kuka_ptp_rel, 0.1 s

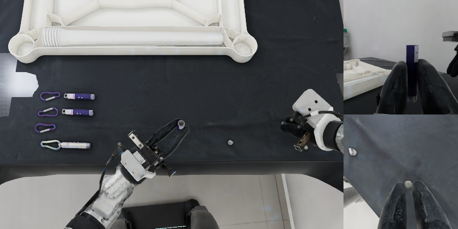R joints -48 -95 61 11 65 11 40, 277 -289 69, 42 38 -82, 67 -74 0, 8. L joints -30 17 -41 21 -28 -43 -17, 277 -49 134, 55 -76 35, -81 -59 1, 12. Camera 149 -8 719, 26 -5 -96, -11 -99 3

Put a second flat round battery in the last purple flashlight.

R: PTP_REL {A1 -0.60, A2 -0.57, A3 -0.30, A4 -1.71, A5 0.09, A6 1.12, A7 -0.33}
R: GRIP(5.0)
L: GRIP(0.0)
